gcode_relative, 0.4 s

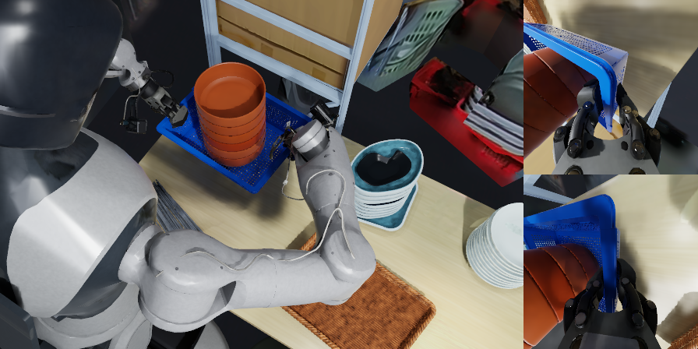R 520 -155 120, 35 44 -82, -8 -86 -50, 10. L 433 147 122, 7 -61 -79, 5 79 -61, 16. Camera -134 -463 1277, 41 25 -88, 52 -85 0

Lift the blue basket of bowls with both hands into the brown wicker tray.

T1 G91 G1 X-49.7 Y-31.5 Z10.9 A0.0 B-0.1 C0.0 S0.0
T2 G91 G1 X-47.4 Y-30.9 Z10.6 A0.3 B-0.1 C-0.9 S0.0
